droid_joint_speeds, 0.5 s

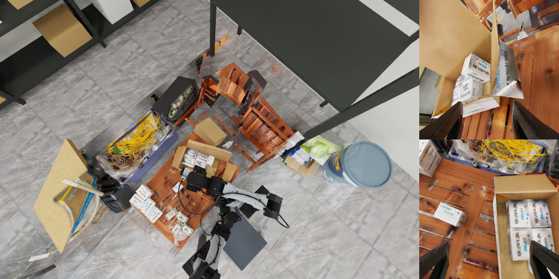R joints 28 89 76 -41 3 1, 366 -43 189, 55 24 -80, 43 -90 3, 83. L joints -75 90 31 34 -35 37, 191 -123 111, 74 -57 -34, -59 -32 -74, 50. Camera 252 -73 1255, 18 -17 -97, -68 -73 0

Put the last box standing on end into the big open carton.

[0.18, 0.37, 0.45, -0.31, 0.10, 0.44, 0.15, -0.12, -0.65, -0.20, -0.48, -0.09, -0.04, 0.49]
